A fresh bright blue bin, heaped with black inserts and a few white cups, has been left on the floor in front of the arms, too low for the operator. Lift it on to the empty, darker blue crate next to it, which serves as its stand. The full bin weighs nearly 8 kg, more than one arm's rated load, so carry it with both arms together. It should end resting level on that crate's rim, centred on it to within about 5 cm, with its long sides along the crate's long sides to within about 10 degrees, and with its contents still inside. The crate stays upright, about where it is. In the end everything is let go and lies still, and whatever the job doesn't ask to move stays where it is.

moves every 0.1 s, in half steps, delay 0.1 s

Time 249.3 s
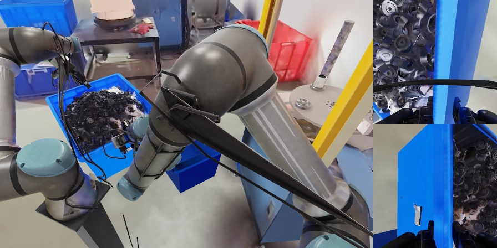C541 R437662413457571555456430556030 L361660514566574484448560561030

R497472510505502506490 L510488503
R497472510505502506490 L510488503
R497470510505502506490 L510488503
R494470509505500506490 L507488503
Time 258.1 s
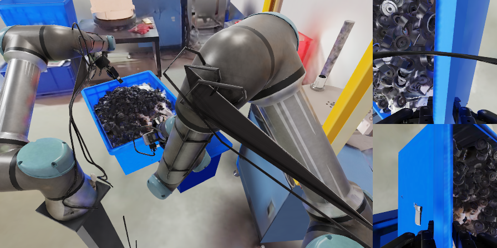C541 R468662418464571560464430561030 L404660527563574476456559568030

R493476510505500506490 L507490503
R495476511505500506490 L510490503
R500476510505502506490 L516490506
R504476512505502506490 L523490508499502498490
R511476512505502506490 L533490511
R517476513505502506490 L541490512
R514476512505502504490 L534490510
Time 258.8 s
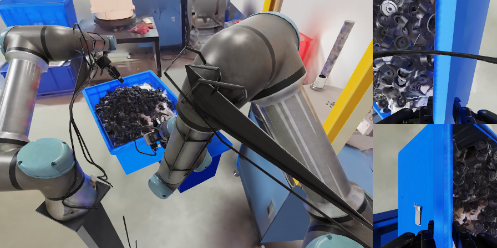C541 R469662418464571560464430562030 L406660527563574475457560568030

R517476513505502504490 L538490512502502499490
R518476514505502504490 L541490512
R520476515506504505490 L547490513
R518476514505502506490 L538490512
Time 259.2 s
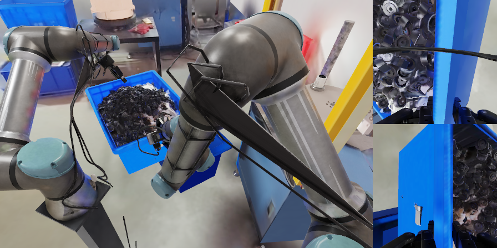C541 R472662418465571561464430562029 L410660529562574475457560568030

R518474514505504506490 L540490511500502497490
R519474516505502506490 L541490512
R520474515505504506490 L547490513500504497490
R523474515506504505490 L547490513
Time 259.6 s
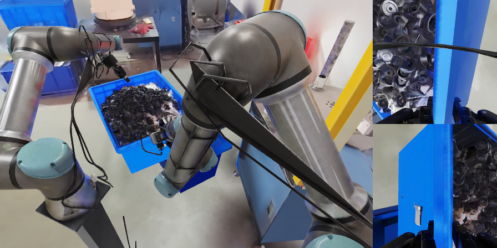C541 R475662419465571561465430562029 L414660530562574474458559568030

R523476515506504505490 L549490514
R526476516506502505490 L549490514
R527474517506502505490 L552490514500502497490
R529474516506502505490 L552490514
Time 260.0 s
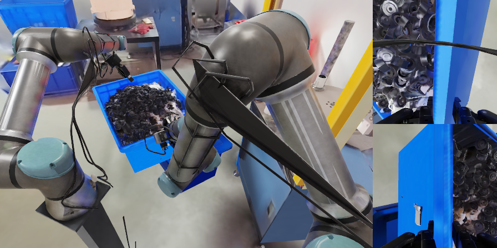C541 R479663420466571562466430563029 L420660531562574473459560569030

R520474515503502505490 L543490511
R519476516503502505490 L543490511502502499490
R520476515505502506490 L543490511
R523478515505502506490 L547490513502504499490
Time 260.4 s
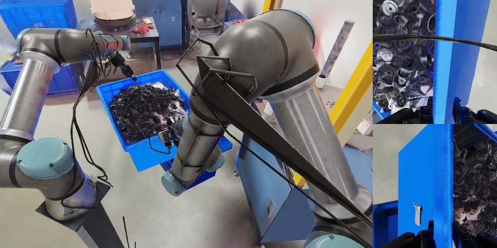C541 R483662420467571562466430563030 L425660532562574473459560569030

R526478516506504505490 L551492513
R527478517506504505490 L552492514
R527478517506504505490 L552494514
R528480519505502504490 L552494514
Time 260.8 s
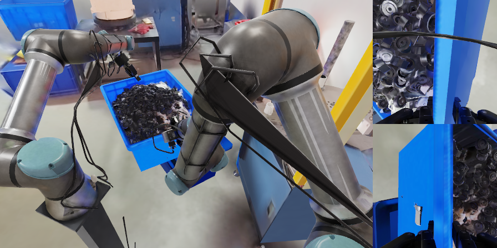C541 R487663421467571562467430563030 L430660534561574472460559570030

R527480517505502504490 L549494514500502497490
R522480516505502504490 L543492511
R519480516506502505490 L540492511
R516480516506502505490 L536492509
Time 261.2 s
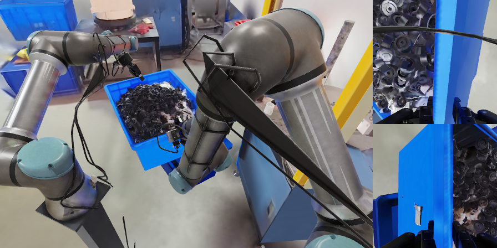C541 R491663422468571562468430564029 L435660535561574472461559570030

R515478514506502505490 L536492509
R515480514506502505490 L535492507
R513480515506502505490 L533492508500502497490
R510482515505500504490 L530492508
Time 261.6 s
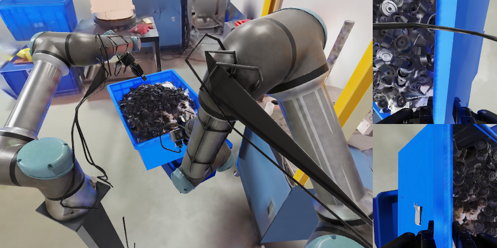C541 R494663423469571563468430564030 L438661536561574472461559570030

R509482513503500505490 L527490507
R508482514503500505490 L526490506
R507482513503500505490 L525490504
R507482513505500504490 L523490505
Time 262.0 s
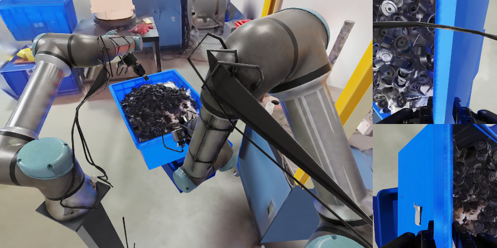C541 R496663423469571563468430564030 L441661537561574471461559571030

R504480512505502504490 L522490504
R504480512506502505490 L522490504
R501480512506502505490 L521490505
R501480512506500505490 L520490503
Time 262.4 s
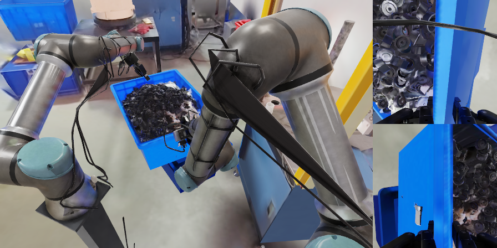C541 R498663423469571563468430564029 L443661537561574471462559571030

R501480512506500505490 L518490504
R501480512505500504490 L517490503
R499480513505500504490 L517490503
R499480513505500504490 L517490503
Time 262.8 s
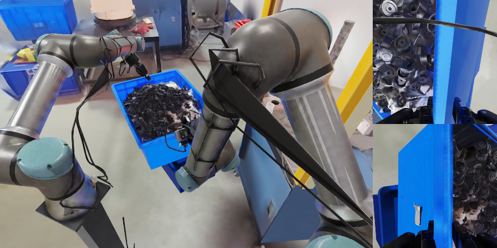C541 R499663424469571563469430564030 L444661538561574471462559571030

R498480511505500504490 L517490503
R498480511505500504490 L517490503
R498480511505500504490 L517490503
R498480511506500505490 L514490502
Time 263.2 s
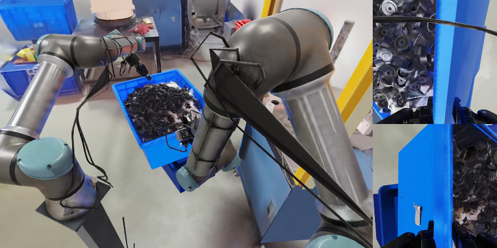C541 R499664424469571563469430564029 L445661538561574471461559571030

R498480511506500505490 L514490502
R498480511506500505490 L515490504
R498480511506502505490 L515490504500502497490
R498480511505502504490 L514490502
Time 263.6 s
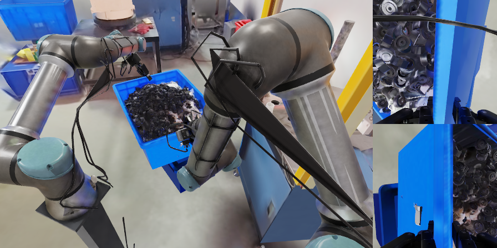C541 R500664424469571563469430564030 L446661538561574471462559571030

R495480511505500504490 L511490502
R495480511505500504490 L510490500
R495480511505500504490 L508490501
R494480509505500504490 L508490501
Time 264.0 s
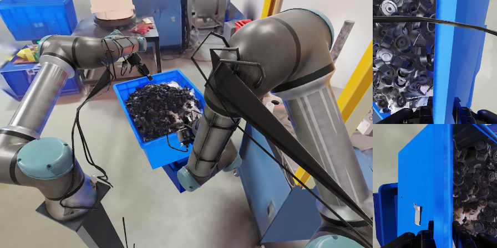C541 R501664424469571563469430564030 L446661538561574471462559571030

R493480510505500504490 L507490500
R493480510505500504490 L507488500
R493480510505500504490 L507488500
R493480510505500504490 L507488500
R493480510505500504490 L507488500
R493480510505500504490 L507488500
R493480510505500504490 L507488500
R493480510505500504490 L507488500
R495480511505500504490 L510490500
R498482511505500504490 L513490501
R505482514505500504490 L520492503
R510484515503500505490 L525492504
R519486516503500505490 L535496507
R526488519505500504490 L543496509
R531490519506500505490 L549498509
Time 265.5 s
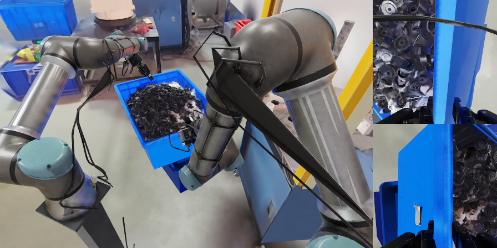C541 R503664425469571563469430564030 L448662539561574471462559571030

R534490520506500505490 L551498513
R531490519506500505490 L547496511
R528488519506500505490 L544496510
R526488519505500504490 L543494509
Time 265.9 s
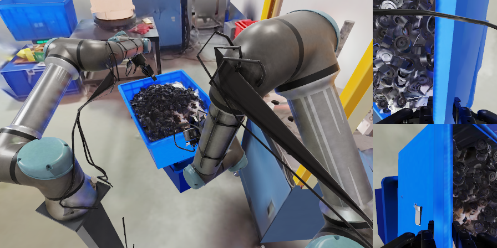C541 R507665426469571563469430564029 L453663540561574471462559571030

R526488519505500504490 L541494510
R520486518505500504490 L535494507
R517486517505500504490 L535494507
R516486516505500504490 L532494507
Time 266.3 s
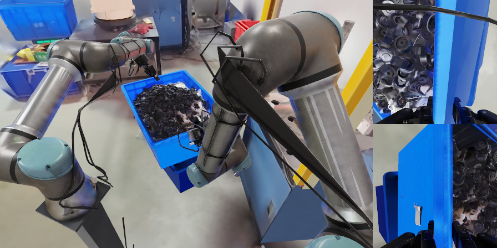C541 R511666427469571563469430564029 L457664541561574471462559571030

R514486517505500504490 L532492507
R514486517507500503490 L530492508
R510484515507500503490 L526492506
R510484515508500504490 L526490506
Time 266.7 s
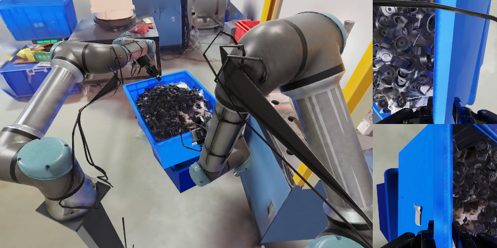C541 R514667427469571563469430564029 L460664542561574471462559571030

R508484514506500505490 L523490505
R508484514506500505490 L522490504
R508484514505500504490 L522490504
R505482514505500504490 L521490505
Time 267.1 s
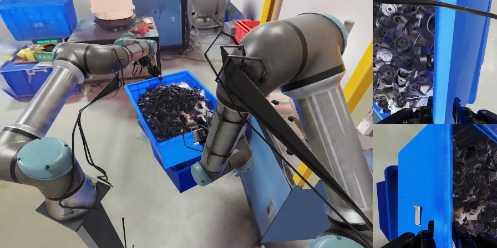C541 R516667428469571563469430564029 L462665542560574471462559571030

R505482514505500504490 L521490505
R502482513505500504490 L518490504
R501482512505500504490 L517490503
R499484513505500504490 L515490504
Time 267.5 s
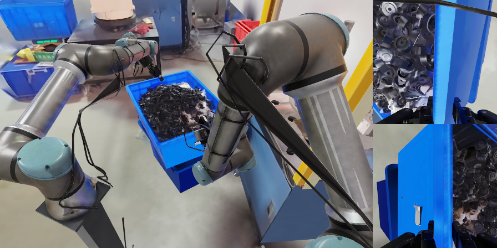C541 R517667428469571563469430564029 L463665542561574471462559571030

R499484513505500504490 L515490504
R499484513507500503490 L517490503
R500484514507500503490 L515488504
R500482514507500503490 L515488504
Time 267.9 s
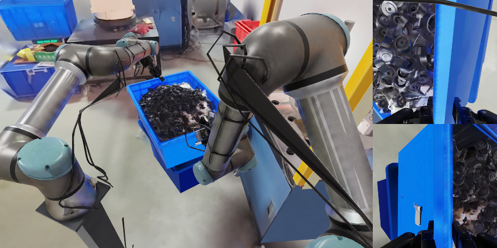C541 R518668428469571563469430564029 L464665543560574471462559571030

R499482513507500503490 L514488502
R499482513505500504490 L514488502
R499482513505500504490 L514488502
R500482514505500504490 L515488504
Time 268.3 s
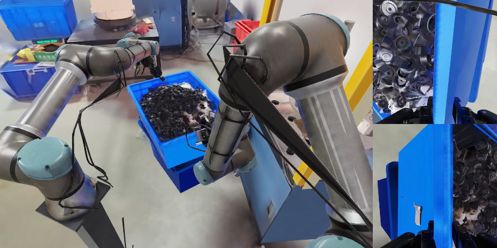C541 R519668428469571563469430564029 L465665543561574471462559571030

R499482513505500504490 L514488502
R498482514505500504490 L512488503
R497482512505500504490 L512488503
R497482512505500504490 L511488502
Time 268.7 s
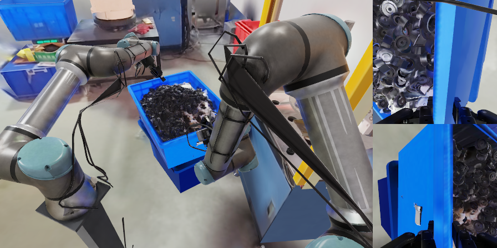C541 R520668429469571563469430564029 L465666543561574471462559571030

R494482512505500504490 L510488503
R494482512505500504490 L508488501
R494482512505500504490 L508486501
R494480512507500503490 L508486501
R494480512507500503490 L508486501
R494480512507500503490 L508486501
R494480512507500503490 L508486501
R491480511505500504490 L508486501
R491480511506500505490 L508486501
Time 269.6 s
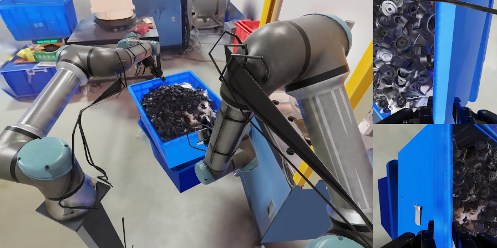C541 R520668429469571563469430564029 L466666543561574471462559571030

R491480511506500505490 L508486501
R491480511506500505490 L508486501
R491480511505500504490 L508486501
R491480511505500504490 L508486501
R491480511505500504490 L508486501
R491480511505498504490 L506488501
R491482511505498504490 L506488501
R491482511507498503490 L503490500
R494484512507498503490 L502490499
R494486512507498503490 L498492497500498497490
R494486512507498503490 L498494497
R492484513506498505490 L498490497
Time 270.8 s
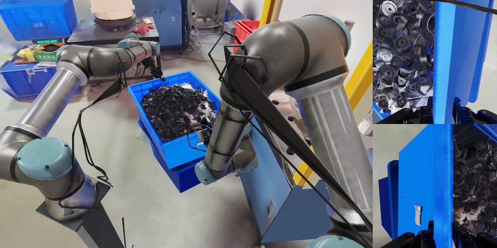C541 R520669428469572563468430564029 L465667543561574470462559571030

R492482513506498505490 L500484500
R491484514506498505490 L500484500
R491482514506498505490 L501484502
R491484514508498504490 L503484500
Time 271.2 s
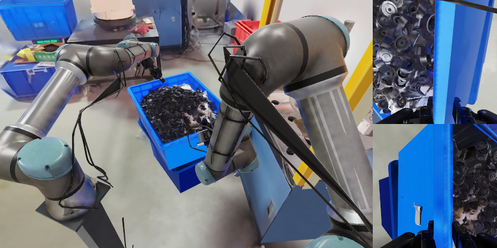C541 R520670428468572562468430564029 L465668542561574471462560571030

R491484514508500504490 L504486502
R492484513508500504490 L504486502
R492484513507500503490 L506486501
R491482514507500503490 L506486501
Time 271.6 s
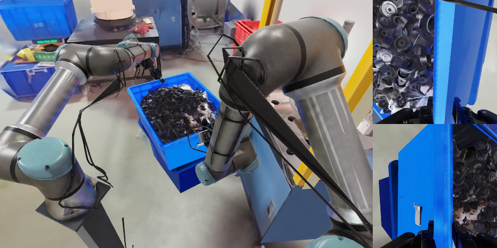C541 R520670428468571562468430564029 L464668542561574471461559571030

R489484513505500504490 L506488501
R489484513505500504490 L507486503
R489484513505500504490 L507486503
R489484513505500504490 L506486501
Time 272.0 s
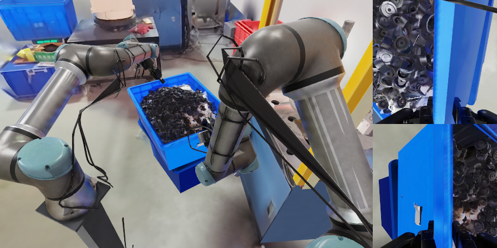C541 R520671429468571563468430564029 L464669542561574471462559571030

R489484513505498504490 L506488501
R489484513505498504490 L506488501
R489484513505498504490 L506488501
R491484511505498504490 L506488501
R490486510505500504490 L506490501
R490486510505500504490 L506490501
R490486510505500504490 L506490501
R488486511505500504490 L506492501
R488486511505498504490 L506492501
R488486511507498503490 L507492503
R488486511507498503490 L508492501
R487486509505498504490 L508490501
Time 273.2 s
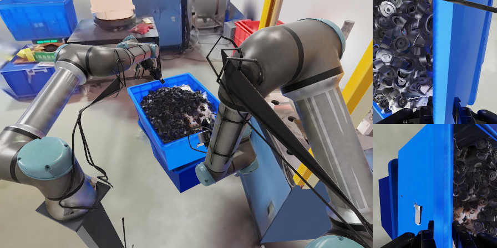C541 R521671429468571563468430564030 L464669542561574471461559571030

R489486508505498504490 L507490500
R489486508505500504490 L507490500
R489486508505500504490 L507490500
R487486509505500504490 L507490500
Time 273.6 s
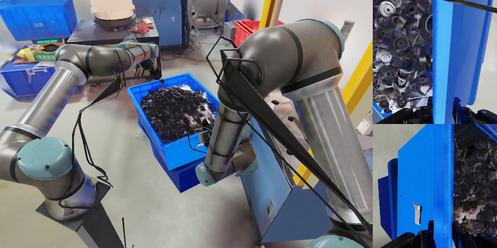C541 R521671429468571563468429563030 L464669542561574471461559571030

R487486509 L507488500
R487486509 L507488500
R487486509 L507488500
R487486509 L507488500
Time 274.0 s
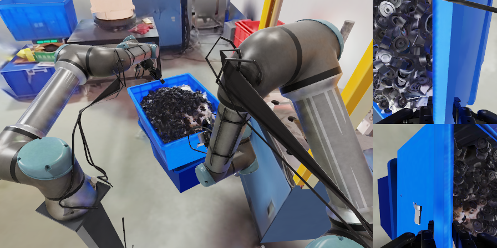C541 R521671429469571563469429563030 L464669542561574471462559571030

R487486509 L507488500
R487486509 L507488500
R487486509 L507488500
R487486509 L507488500
R489486508 L507488500
R489488508 L506490501
R489488508 L506490501
R490488507 L506490501
R490488507 L506490501
R490490507 L506492501
R490490507 L506492501
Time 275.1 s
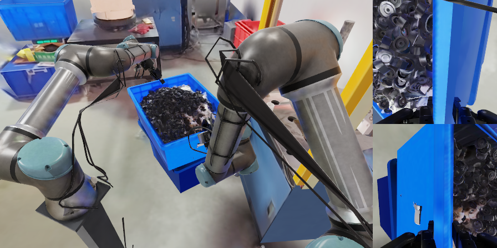C541 R521671429468570564469429563030 L464669542561574471462559571030

R493490507 L506492501
R492492506501498502490 L506492501
R492492506 L506494501
R494492505 L503494500
R494494505 L503494500
R494494505 L503494500
R495494503 L503494500
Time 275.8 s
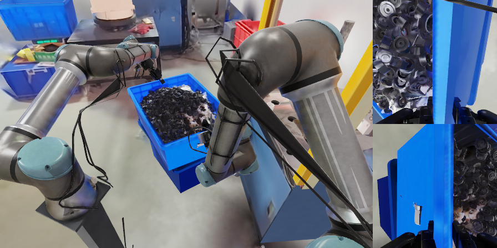C541 R521671429468570563469429563030 L464669542561574471462559571030

R495494503 L503494500
R495494503 L503494500
R495494503 L503494500
R495494503 L503494500
R495494503 L503494500
R495494503 L503494500
R495494503 L503494500
R495494503 L503494500
R495494503 L503494500
R495494503 L503494500
R495494503 L503494500
R495494503 L503494500
R495494503 L503494500
R495496503 L503496500
R495496503 L503496500
R497496502 L503496500
R497498502
L503498500
R498498501 L500498500
R498500501
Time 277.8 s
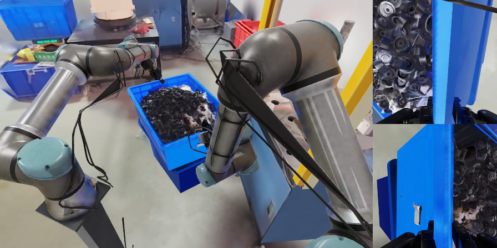C541 R521671429468570563469429563030 L464669542561574471462559571030

R500500500500500500490 L500500500
hold
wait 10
R500502500499500498514 L500500500500500503514
hold
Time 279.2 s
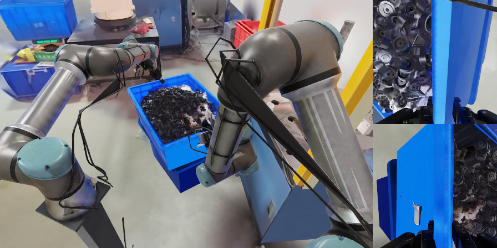C541 R521671429467570563469429563030 L464669542562573471462560571030

R500500500499500498506 L500500500500500503507
R500500500499500498506 L500500500500500503507
R502500499499500498512 L497500500501500502508
R503502498 L496500501
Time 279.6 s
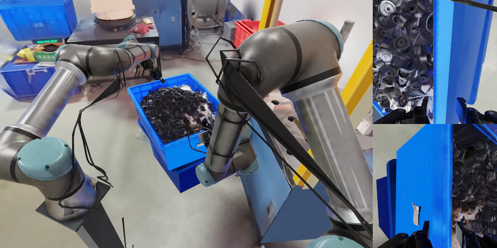C541 R520671429467570563468429563041 L464669542561573471462560571040

R502502496499500498507 L496500501500500500511
R504502495499500498511 L496498501500500500511
R504502495499500498508 L497498500500500500505
R504504495499502498505 L498498501500500500505
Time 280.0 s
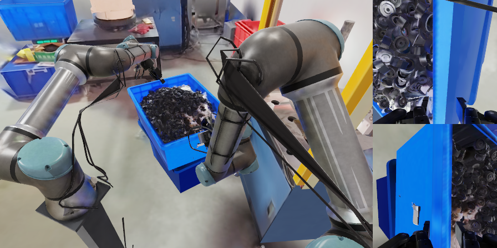C541 R520671429467570563468429562043 L464669542561574471462559571045

R504504495
R503504498
R503504498
R503504498
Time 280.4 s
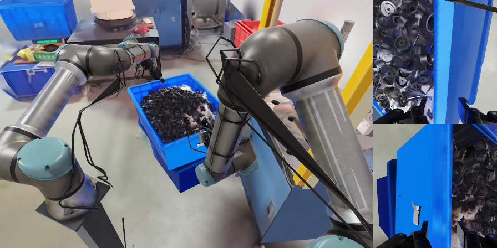C541 R520671429468570564468429563047 L464669542561574471462559571048

R503504498
R503504498 L497502500
R503504498 L497502500
R502504496
R502502496
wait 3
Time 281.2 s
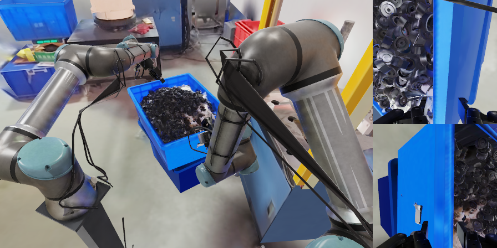C541 R521671429468571563468429563047 L464669542561574471462559571048

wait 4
R497498495500500500505 L498498501500500500505
R493496490500500500505 L495494503500500500505
R488490484500500500508 L489488505500500500508
R485484476502502499508 L485482506500500500508
R484482474502502499505 L482480506
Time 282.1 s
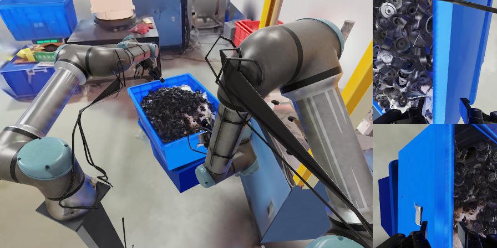C541 R520670427469571563468429563050 L463669542561574471462559571053

R483480470503504498500 L479476505
R482478468 L476474505
R481476467502504496500 L475470506
R482476468 L475468506
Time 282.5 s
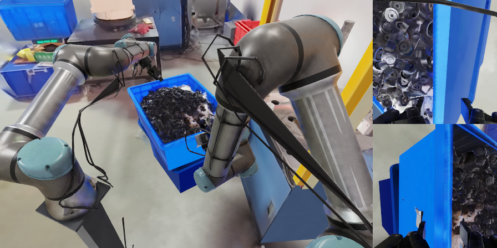C541 R518668424470570564468429563054 L461667543561574471462560570056

R482474468502504496500 L475464506
R483472470502504496500 L474460504
R483470470502506496500 L472456503
R483468470502506496500 L471454504
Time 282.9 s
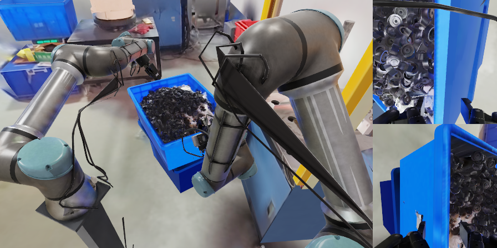C541 R516665420472570565468429563054 L458664543561574471462560570056

R487474475 L477462502
R488474477 L477460502
R491472477 L477458502
R491468477500502497500 L477454502
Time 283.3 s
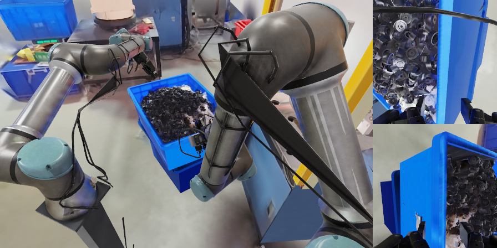C541 R514661417474570566469429563054 L455660543561574471462560570056

R492470479 L478456501
R494478485 L484466502
R496486491 L490474503
R498492494 L494482502
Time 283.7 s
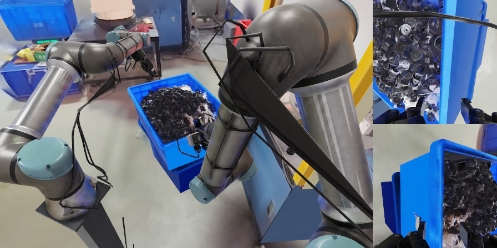C541 R513658414475570567468429563054 L452656543561574471462560570056

L497486502
L500488503
L500490503
L500490503
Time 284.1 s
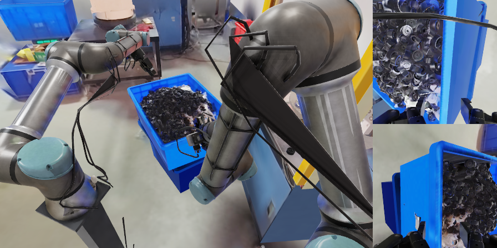C541 R513657414475570567468429563054 L451655543561574471462560570056

L501490502
L501492502
L501492502
L501492502
L501494502
L501494502
L501494502
L501494502
L501494502
L500496500
hold
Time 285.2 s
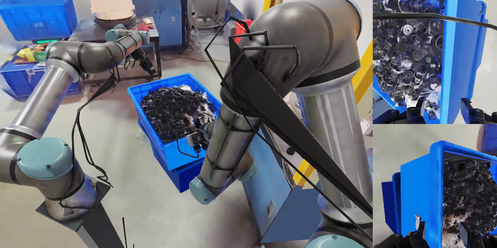C541 R513657414476570567468429563054 L451654543561574471462560571056

hold
hold
hold
hold
hold
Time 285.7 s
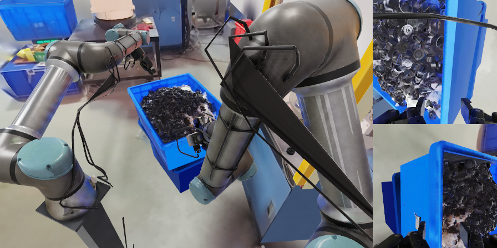C541 R513657414475570567468429563054 L451654543561574471462559571056

hold
hold
hold
hold
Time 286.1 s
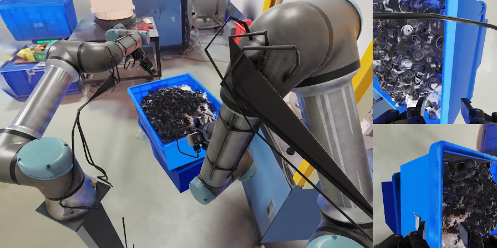C541 R513657414475570567468429563054 L451654543561574471462559571056

hold
hold
hold
hold
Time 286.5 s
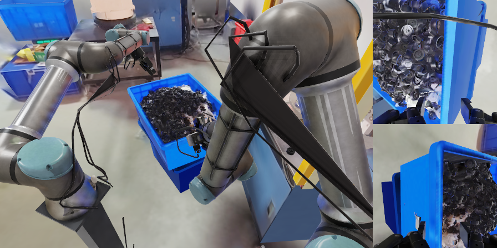C541 R513657414475570567468429563054 L451654543561574471462559571056

hold
hold
hold
hold
